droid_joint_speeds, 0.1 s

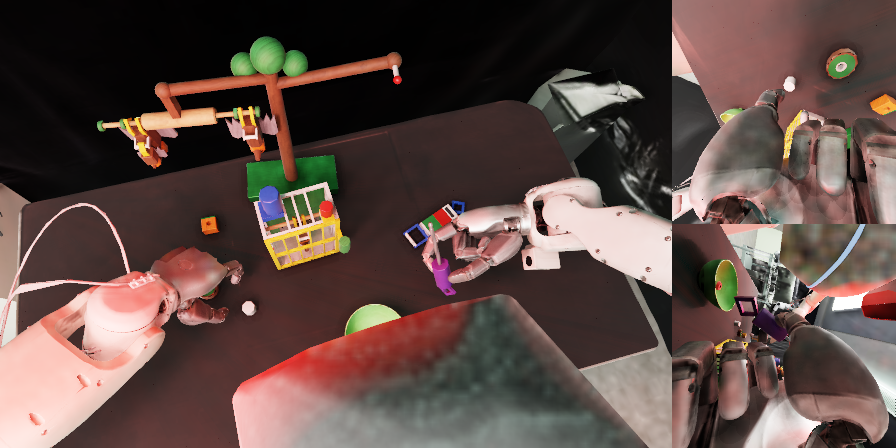R joints 54 -70 16 92 -62 35 32, 303 -175 170, -58 80 -16, -74 -43 52, 22, tips -42 -82 196, -40 -112 197, -23 -78 100, -3 -80 92, 15 -86 82. L joints 97 -64 -28 107 -108 10 0, 383 180 86, -11 -7 -99, 89 -46 -7, 45, tips -47 75 197, -46 128 198, -19 78 98, 0 79 93, 19 85 82. Camera 190 34 806, 35 -10 -93, -27 -96 0

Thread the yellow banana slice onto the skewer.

[0.00, 0.00, 0.00, 0.00, 0.00, 0.00, 0.00, 1.00, 0.000, 0.000, 0.000, 0.000, 0.000, 0.000, 0.000, 0.000, 0.000, 0.000, 0.000, 0.000, 0.000, 0.000, 0.000, -0.07, -0.15, 0.05, -0.30, 0.22, -0.01, -0.50, 0.50, 0.000, 0.000, 0.000, 0.000, 0.000, 0.000, 0.000, 0.000, 0.000, 0.000, 0.000, 0.000, 0.000, 0.000, 0.000]
